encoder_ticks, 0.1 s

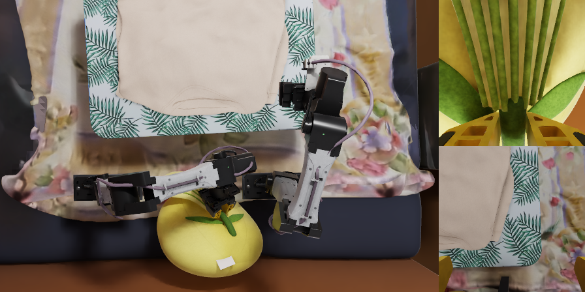R joints -12 77 98 -83 -5 -11, 278 -300 582, 47 0 -88, 2 -100 0, 94. L joints -79 112 78 -67 51 -106, -64 -84 378, -78 -4 -63, 35 -86 -38, 17. Camera 155 -63 1782, -2 -1 -100, -1 -100 1
1917,2929,3162,1100,1990,1924,94,1148,3321,2940,1285,2627,845,17

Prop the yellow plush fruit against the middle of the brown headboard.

1917,2929,3162,1100,1990,1924,94,1149,3322,2943,1282,2668,846,0
